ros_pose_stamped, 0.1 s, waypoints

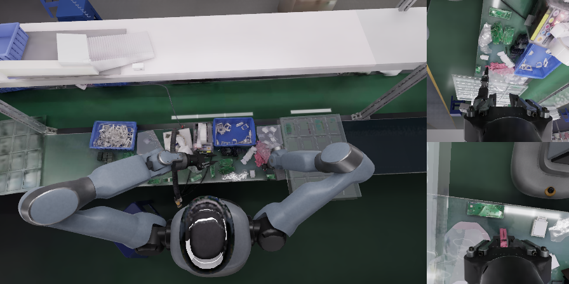R 305 -332 21, 6 1 -100, -14 99 0, 13. L 309 -37 299, 18 -74 -64, 97 23 0, 27. Camera 66 -18 1287, 31 -1 -95, -5 -100 0
right_pose: {position: {x: 0.3053, y: -0.3321, z: 0.0209}, orientation: {x: -0.070, y: 0.997, z: 0.005, w: 0.033}}
right_gripper: {position: 0.0129}
left_pose: {position: {x: 0.3088, y: -0.0374, z: 0.2987}, orientation: {x: 0.563, y: 0.711, z: -0.261, w: 0.331}}
left_gripper: {position: 0.0269}

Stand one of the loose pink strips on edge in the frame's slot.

right_pose: {position: {x: 0.3089, y: -0.3328, z: 0.0208}, orientation: {x: -0.072, y: 0.997, z: 0.005, w: 0.036}}
right_gripper: {position: 0.0115}
left_pose: {position: {x: 0.3092, y: -0.0377, z: 0.2980}, orientation: {x: 0.566, y: 0.708, z: -0.260, w: 0.333}}
left_gripper: {position: 0.0266}
